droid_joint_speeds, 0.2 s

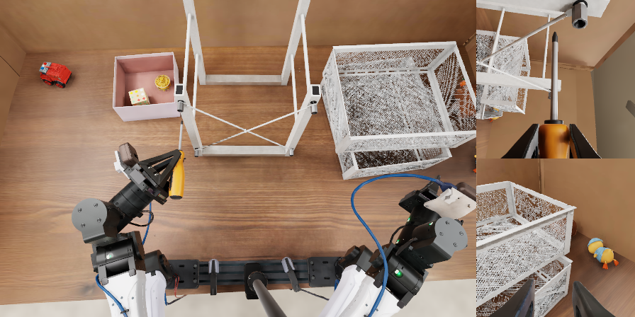R joints -44 14 24 -20 -4 -1, 175 -405 256, 75 -64 -18, -65 -76 0, 27. L joints 16 29 24 11 62 -102, 227 165 318, 70 -71 6, 5 13 99, 21. Camera 19 47 893, 33 -1 -94, -2 -100 0

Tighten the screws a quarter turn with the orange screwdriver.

[0.00, 0.00, 0.00, 0.00, 0.00, 0.00, 0.71, -0.02, 0.10, 0.04, -0.02, 0.01, 0.04, 1.00]
